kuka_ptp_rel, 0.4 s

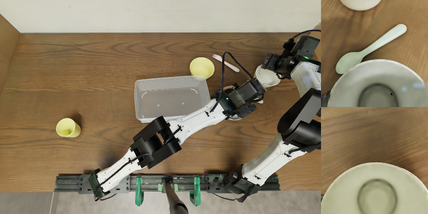R joints -25 122 94 -26 -3 -3, 499 -485 103, 54 -21 -81, -37 -93 -1, 76. L joints -61 139 121 -24 -1 -1, 327 -311 116, 38 -61 -69, -85 -53 0, 76. Camera 63 32 788, 32 0 -95, 0 -100 0

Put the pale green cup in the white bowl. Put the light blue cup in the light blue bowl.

R: PTP_REL {A1 0.11, A2 0.36, A3 -0.51, A4 0.65, A5 0.22, A6 0.03}
R: GRIP(35.5)
L: PTP_REL {A1 -0.04, A2 0.48, A3 -2.00, A4 2.54, A5 -0.25, A6 0.08}
L: GRIP(35.8)
